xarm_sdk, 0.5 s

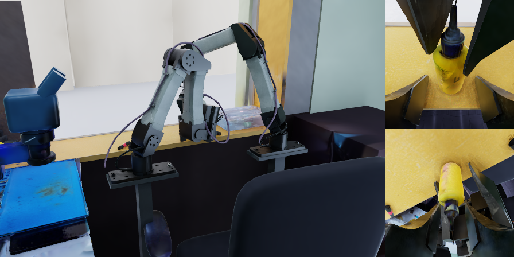R 261 -9 92, 0 -2 -100, -58 -81 2, 40. L 257 -11 26, 100 -1 -9, -1 -100 1, 77. Camera -935 463 474, 88 -36 -32, -38 -93 -1
right.set_servo_cartesian([261.4, -9.5, 92.4, 179.0, -0.4, -35.4])
right.set_gripper_position(388)
left.set_servo_cartesian([256.7, -10.7, 25.7, 176.8, -84.7, 2.7])
left.set_gripper_position(754)

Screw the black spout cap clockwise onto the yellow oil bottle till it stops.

right.set_servo_cartesian([255.7, -7.3, 123.1, 181.0, -1.2, -33.4])
right.set_gripper_position(386)
left.set_servo_cartesian([225.9, -7.3, 32.6, 193.3, -82.1, -17.8])
left.set_gripper_position(760)
